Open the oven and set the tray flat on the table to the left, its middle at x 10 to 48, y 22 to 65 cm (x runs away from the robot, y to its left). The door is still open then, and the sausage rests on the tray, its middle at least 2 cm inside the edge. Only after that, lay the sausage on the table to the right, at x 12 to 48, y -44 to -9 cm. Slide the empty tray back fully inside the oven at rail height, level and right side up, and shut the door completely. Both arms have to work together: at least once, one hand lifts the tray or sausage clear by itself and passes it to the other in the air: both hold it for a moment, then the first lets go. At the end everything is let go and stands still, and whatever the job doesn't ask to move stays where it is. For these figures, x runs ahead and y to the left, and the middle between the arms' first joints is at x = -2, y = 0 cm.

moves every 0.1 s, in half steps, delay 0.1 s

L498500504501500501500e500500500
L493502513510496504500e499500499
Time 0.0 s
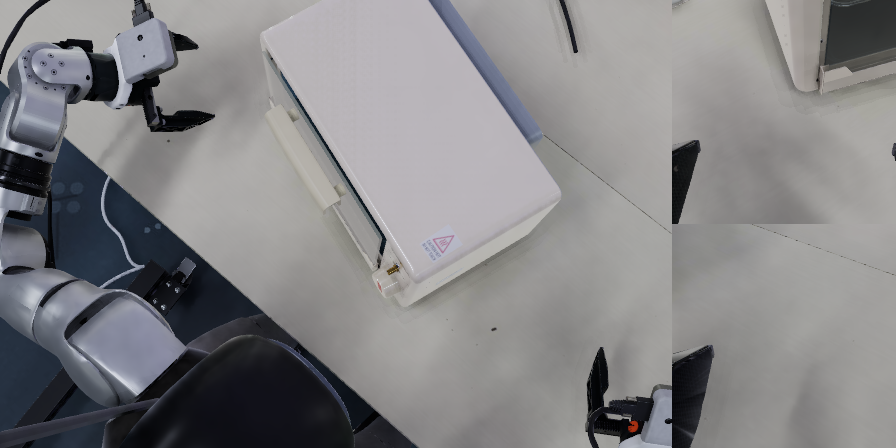C575 R586710271519534592598492482082e540699203 L468705346575562526526509404082e422685290

L485502525521494510500e497500497
L478500540533492518500e496498496
L472496549546490522500e494498494
L467490556555488525500e495498491
L469478557563492529500e495498491
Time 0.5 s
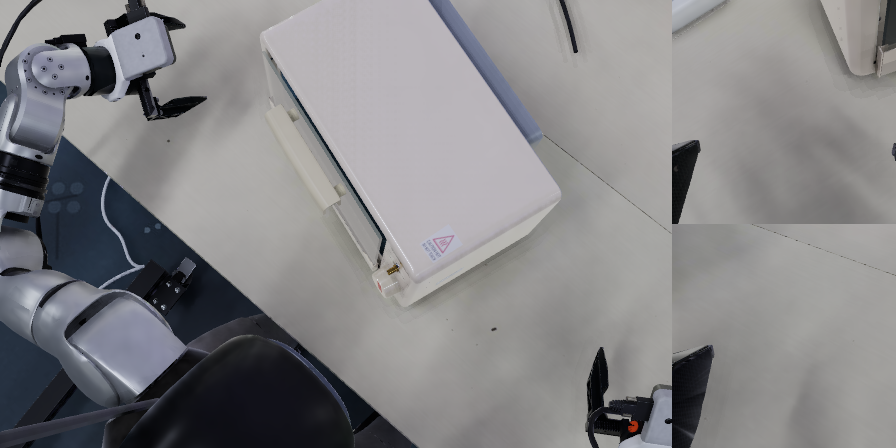C575 R586710271519534592598492482082e540699203 L464706353566561543529532410082e421684289

L475466555571496529500e495498491
L480458546576502530500e493498490
L492450532579508527500e492498488
L508446517579516525500e492498488
L523446495576526522500e492496488
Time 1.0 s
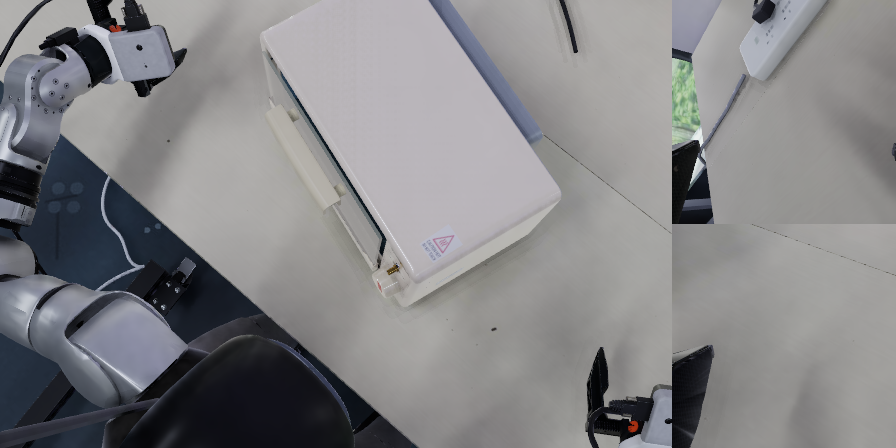C575 R586710271519534592598492482082e540699203 L460698364555541573518579441082e419684287

L536452474572534520500e492496488
L545462454565542516500e492496488
L551472435556548510500e492496488
L552486418545552507500e492496488
L548498405535554502500e493496487
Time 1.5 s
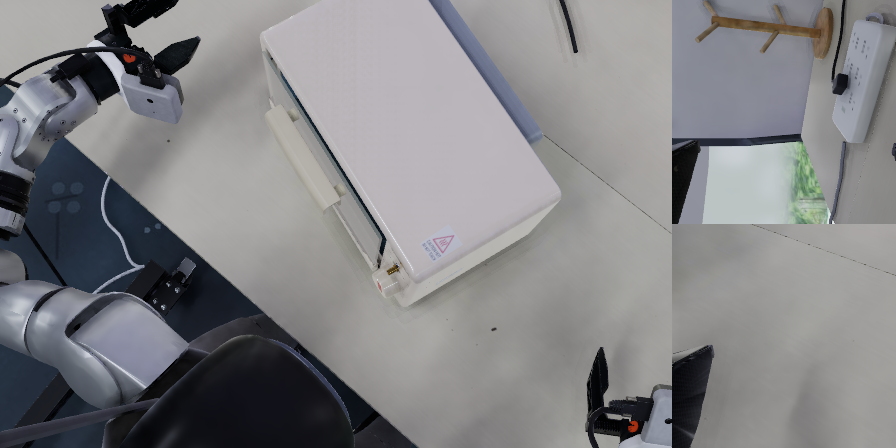C575 R586710271519534592598492482082e540699203 L468689356573511567497599486082e418683285

L542506399525554501500e493496487
L532512398514554498500e493496490
L521516400507550496500e493496490
L511516407499544496500e493496490
L503516419496536496500e495496489
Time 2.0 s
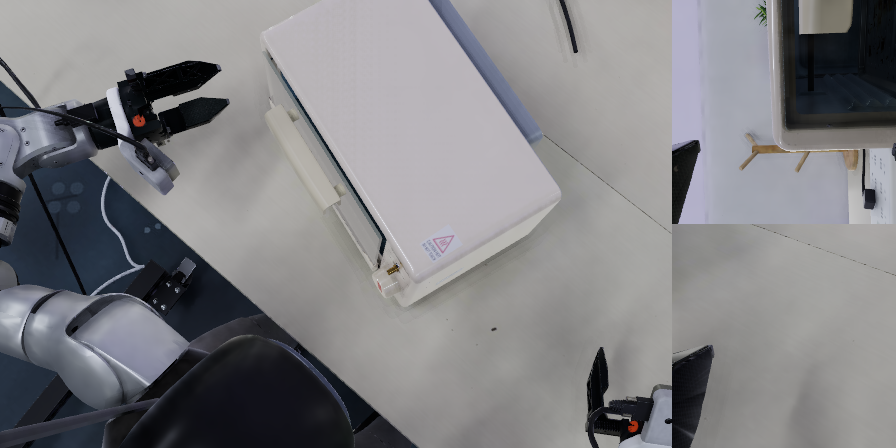C575 R586710271519534592598492482082e540699203 L476690331595501531498600504082e416682282

L499510435492528494500e496498493
L498508452493520496500e497498494
L498506469494514497500e499500496
L498504486496506498500e500500497
L497504494
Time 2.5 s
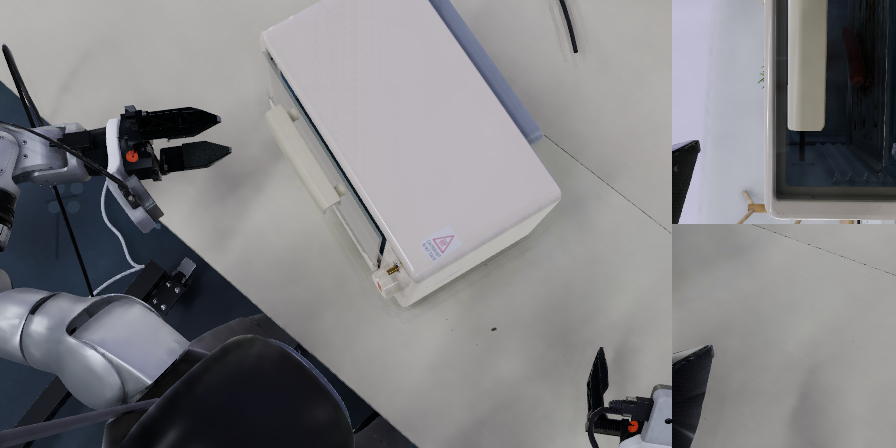C575 R586710271519534592598492482082e540699203 L476691321599500516500600501082e416681281

L497502500
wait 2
L527504502499498499495
L558506506499498499495
L559504504499500499491
L558504506499500499491
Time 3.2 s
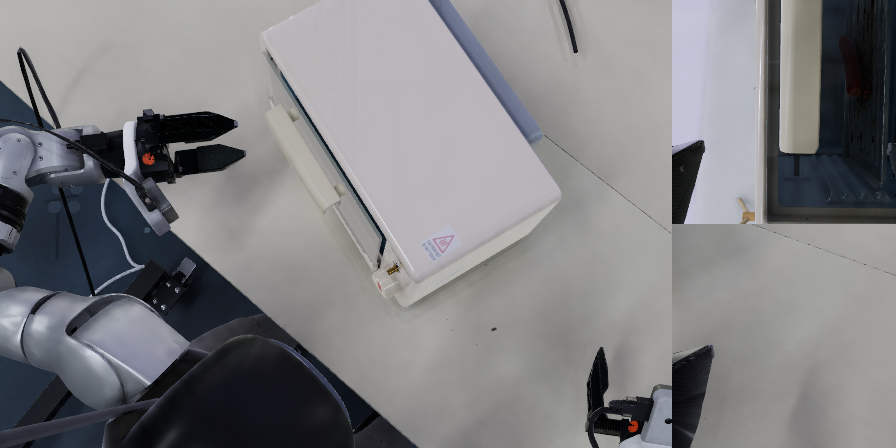C575 R586710271519534592598492482082e540699203 L482692321599500516500600500076e416682282

L559506504499500501491
L558506503500500500491
L549506503499500501491
L528504504499500501491
L511502500497500500491
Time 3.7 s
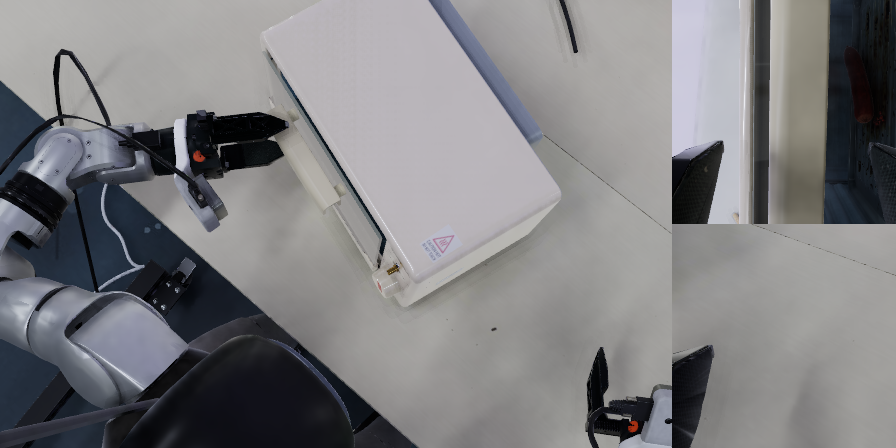C575 R586710271519534592598492482082e540699203 L493693322599500516500600500060e419685286

L503500500500500500491
L503498500501500499491
L501498499501500499491
L501498499501500499491
L501498499500500500491
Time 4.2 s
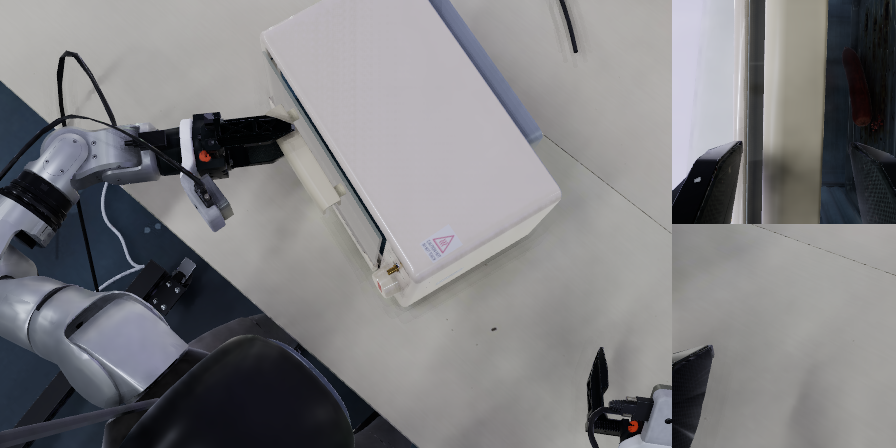C575 R586710271519534592598492482082e540699203 L494693322599500516500600499043e420685286

L500500500500500500491
L500500500500500500491
L500500500500500500491
L500500500500500500491
L500500500500500500491
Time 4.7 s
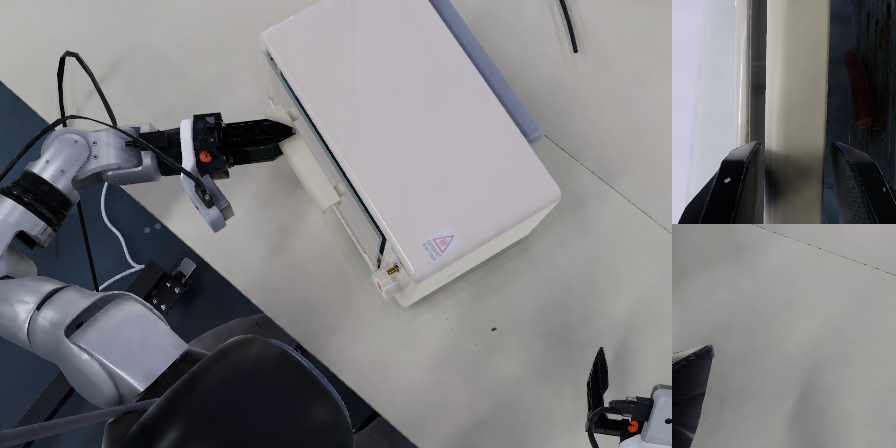C575 R586710271519534592598492482082e540699203 L494693322599500516501600499027e420685286

L500500500500500500491
L500502500499500501491
L500502500499500501495
L500502500500500500495
L490502496506500489495
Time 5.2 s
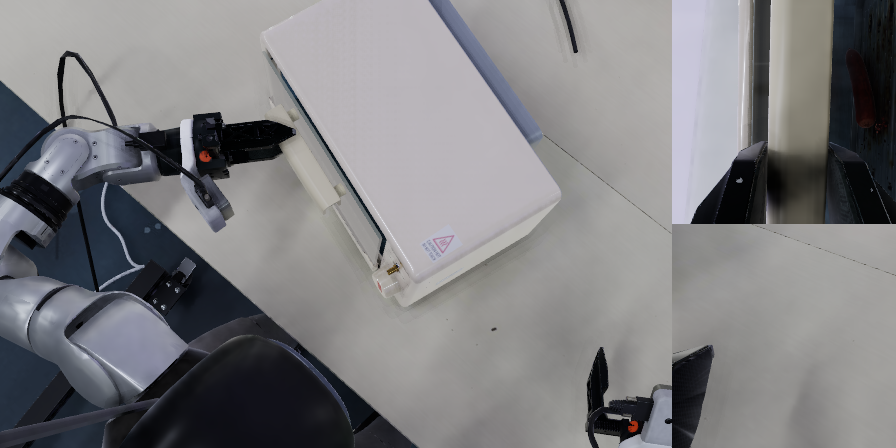C575 R586710271519535592598492482082e540699203 L494693322599499516501600499022e420686286

L479504490515500478506
L464512479522500468500
L454518475525500465500
L447530470518500475500
L441540467512502486500
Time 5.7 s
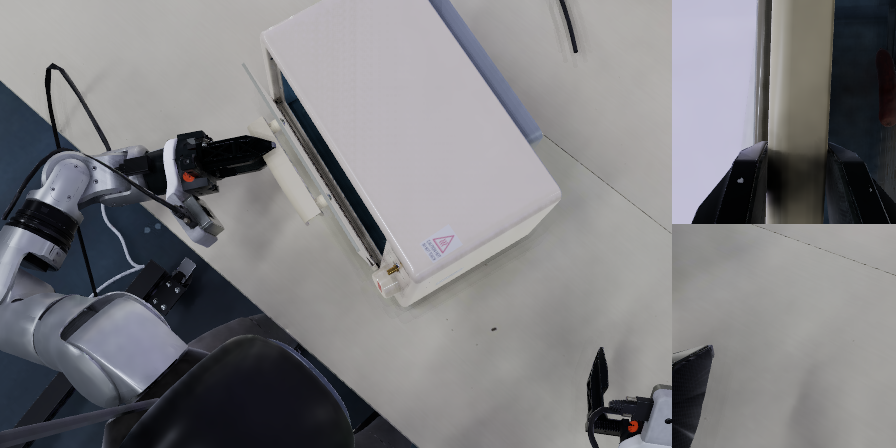C575 R586710271519535592598492482082e540699203 L489694319596476516522597511022e421693280

L443548466500502506500
L447554468490502521500
L460548475484500526506
L469540482484500526500
L479526487488500520509
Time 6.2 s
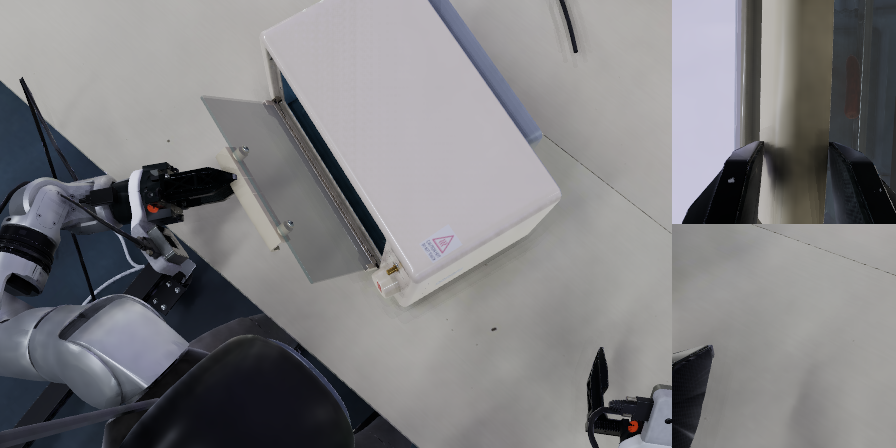C575 R586710271519535592598492482082e540699203 L479702313597480515519598510027e419692274

L483518491493500515500
L487502493494500514540
L492490494493502515540
L500474497488502517539
L508474503485502522519
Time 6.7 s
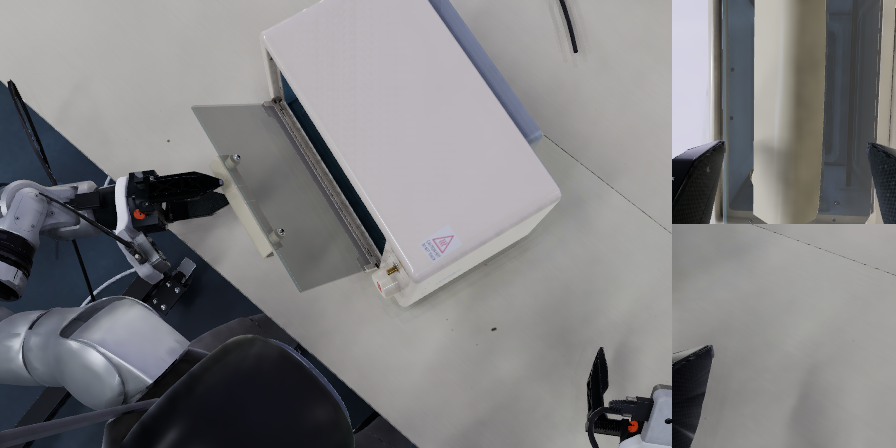C575 R586710271519535592598492482082e540699203 L475705311599496516504600502066e416688273

L514484506484500521507
L518496510485498519500
L508524506488498514500
L499548499490500510500
L485570493491498511495
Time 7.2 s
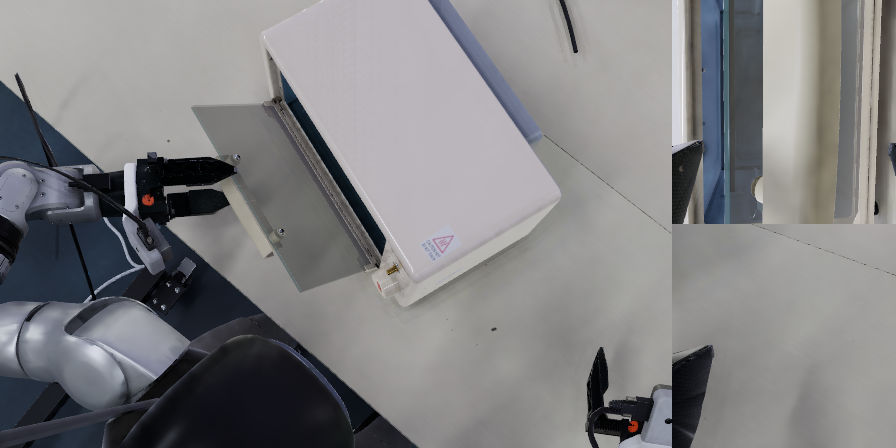C575 R586710271519535592598492482082e540699203 L478705313598513515488599493078e414681276

L478580485490500515495
L474580484490500521491
L475568482488500520491
L455534482490500512491
L434516483490500512491
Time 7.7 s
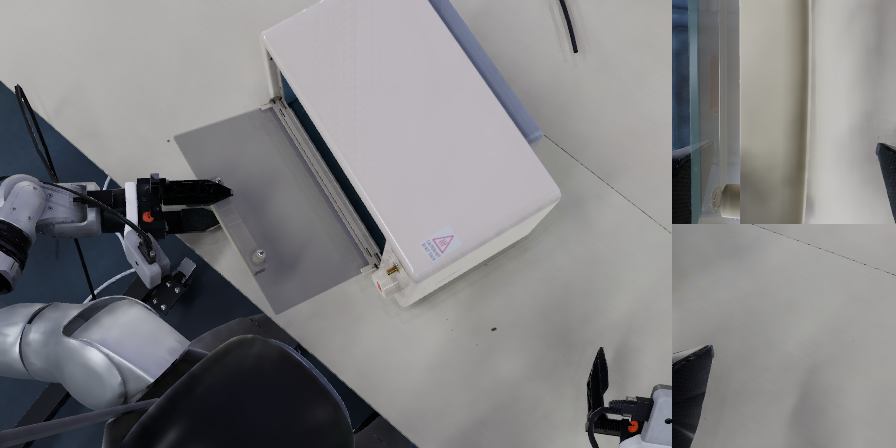C575 R586710271519535592598492482082e540699203 L472720310596524515478597486065e415683275

L435504484493500513491
L473460487491508508491
L508420482489516505491
L553402491486522502491
L583408501486522500491
